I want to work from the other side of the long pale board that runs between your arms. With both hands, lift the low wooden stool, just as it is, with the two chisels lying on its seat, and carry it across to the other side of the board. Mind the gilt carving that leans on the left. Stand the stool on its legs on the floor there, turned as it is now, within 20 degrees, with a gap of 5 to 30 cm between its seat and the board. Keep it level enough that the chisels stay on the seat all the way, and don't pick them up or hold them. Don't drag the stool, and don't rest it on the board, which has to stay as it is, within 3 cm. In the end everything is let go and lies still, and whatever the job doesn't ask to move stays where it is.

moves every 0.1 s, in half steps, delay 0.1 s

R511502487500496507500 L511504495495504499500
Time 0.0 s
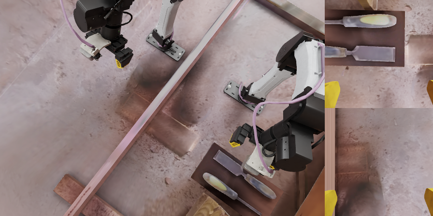C579 R451665322472588462419500559095 L565668241474589463417499556094

R519506474501490513500 L523508491486506497500
R539510453499482526500 L540516485475512494500
R545504440495478538500 L556514480464516494500
R555504425488474549500 L567514471451522492500
R553502414484472559500 L570516465444530492500
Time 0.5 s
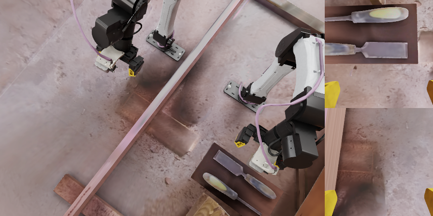C579 R459669315471587461413493548095 L571673241476588459418505557094

R552502405480472564500 L568518458437534489500
R551498399477474566500 L563514453433538489500
R553496398474476565500 L556510450428540485500
R558492399472476566500 L554506446424542483500
R570492404471476567500 L551504446424542478500
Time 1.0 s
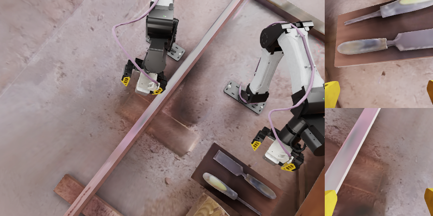C579 R479678297458572445410462518095 L591684236476572435425529560094

R578494406471474567500 L552502447422542475500
R590500410472476566495 L550500451420542469495
R597502418472476566495 L551500457420542464495
R610504426472478566495 L549502461420542460500
R618506436472478566500 L548506466419540455500
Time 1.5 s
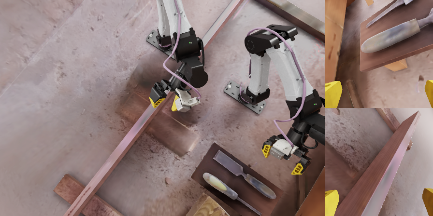C579 R502688281452549427429430499090 L605694230472548417440558554090

R624510446471480564500 L539510472422540452500
R626512454472482562500 L532506476421540447500
R628516457474484558500 L526500473422540444500
R629518459475484555500 L521500473424538443500
R618520459476486550500 L515494470428536443500
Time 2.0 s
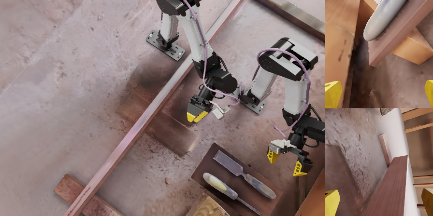C579 R531701272456525414466406490089 L614706225464524410462584538090

R607518456478488544500 L510490466431534444500
R587502450479490534500 L507484465438528449500
R576490447478492525500 L506482464444524454500
R555482455478494518500 L505474466453520461500
R544486464482494513500 L504478472460516468500
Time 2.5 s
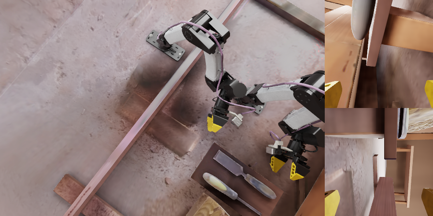C579 R549713264463510408496401490089 L617712219454508411484597517090

R527484479486496508500 L496480486473512479500
R519480489489496502500 L494486494483510487500
R513478494492498498500 L493486500491508494500
R511482495493498497500 L495492499496506498500
R511484495493498497500 L495498499
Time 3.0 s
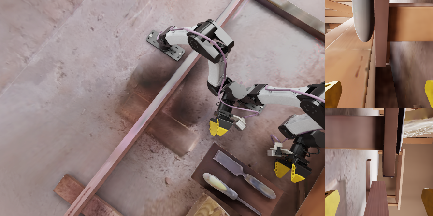C579 R553713260464503407504400495089 L618710216450500413499600501090

R510486497492498495500 L495498499500504500496
R510488497494500494500 L496498498
R506498499
R504504500
R500506500
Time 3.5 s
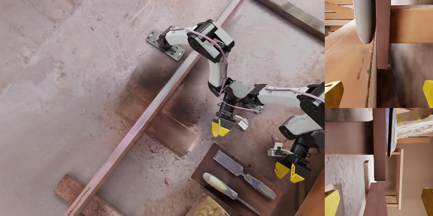C579 R555711259465501406502400499089 L617709216449500414500600500086

R498506501
hold
hold
hold
hold
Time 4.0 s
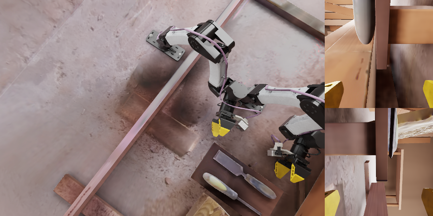C579 R555711259465501406502400498089 L617709216448500414499600501086

hold
R486498481 L489500478
R476496461 L480500456
R472494442 L475500440
R467498431 L481506434501494502500
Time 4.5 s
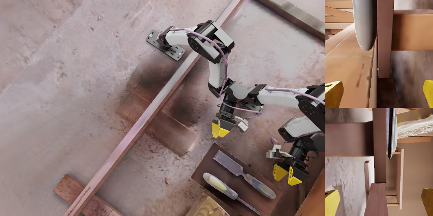C579 R554710257464500407501400499089 L613708212445500416500600500086

R474504438502496503500 L488512442503490505500
R485508448503494505500 L490514450505490504500
R492508460505492504500 L489512467505490504500
R496504467505494504500 L488508479504490502500
R498502478503494505500 L495510489504492502500
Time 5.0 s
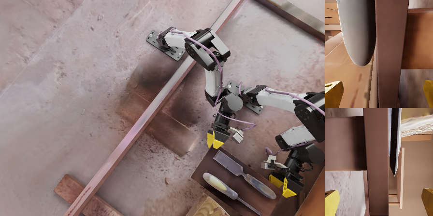C579 R549710247463501407501400499089 L608709203445500416500600500086

R499502487 L501508495502492503500
R499506491 L508508498502494503500
R499504494 L507508500502494503500
R499504494 L505508501
R497504495 L505508501
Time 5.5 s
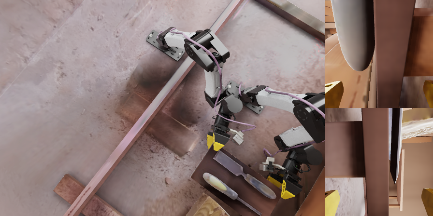C579 R549710245465501406501400499089 L607709201447500415500600500086

R497502495 L504506502
R498500497 L502506503
L501502502
hold
hold
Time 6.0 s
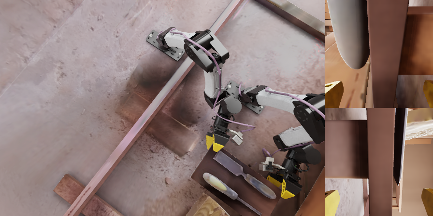C579 R549711245465501406503400498089 L607710201448500414498600501086

hold
R500500500499502498460 L500500500500500500460
R500500500499502498460 L500500500500500500460
R500500500499502498460 L500500500500500500460
R500502500502500499460 L500502500500500500460
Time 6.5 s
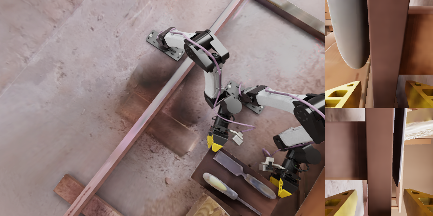C579 R549711244466501406503400498045 L607710201448500414498600501042

R500502500502500499460 L500500500500500500463
R500502500500500500479 L500502500502500499484
R500500500500500500484 L500502500503500501485
R498500501501500502484 L500502500503500501485
R500500500501500502484 L500502500503500501485
R500492500 L500494500
R500482500 L500484500
R500464500 L500468500
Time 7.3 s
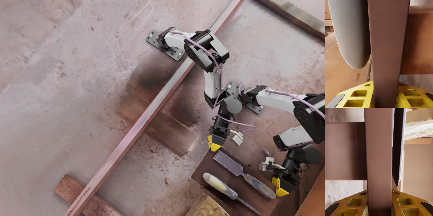C579 R549711244465501406501400498016 L607709201448500414499600500016

R500448500 L500450500
R501422502 L500426500
R499398503 L500400500
R500368504499500505490 L501370502496502505490
R500342504494502506490 L503338501490502506490
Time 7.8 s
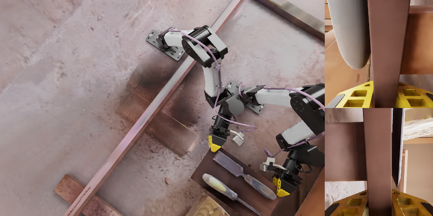C579 R548708244465505406499400495016 L607708202449506414502600505016

R505320509491502505490 L505308501485504507490
R508306514489502505490 L507290503483506506490
R510300520489504505490 L506280510483506506490
R508298525489504505490 L507276515481506504490
R504300526488504503490 L501276513481508504490
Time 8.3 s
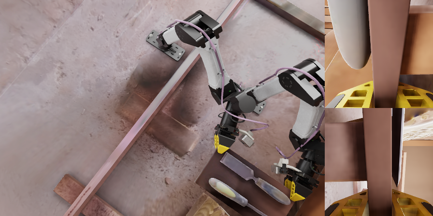C579 R550686243467507406500400492017 L610688202451509413500600510016

R499306526488506503490 L494280513481508504490
R495328526488506503490 L488300512480508503490
R491346527488504503490 L488318514480508503490
R490378530488504503490 L485350518480506503490
R490398530487504501490 L486370520480506503490
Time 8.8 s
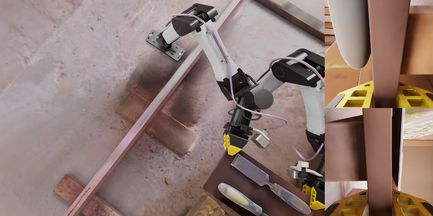C579 R552666243466507406501400492017 L611669201451509414500599510016

R489410528487504501490 L486380520478506502490
R489414528484504500490 L487380517478506502490
R489412528484502500490 L487378517478506502490
R489412528484502500490 L487376517475506501490
R489416525484502500490 L487382517478506502490
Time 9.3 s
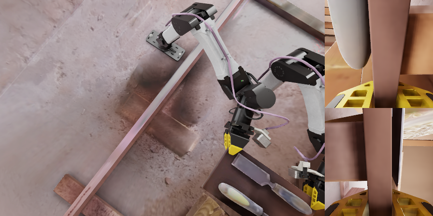C579 R552664243466508406502400491017 L611667202450509414500599511016

R491428520487502501490 L491396512479504501490
R495452510490500499490 L495424508484502500490
R497478499 L501460502489500502490
R500502493 L505490497
R502514492 L506504494
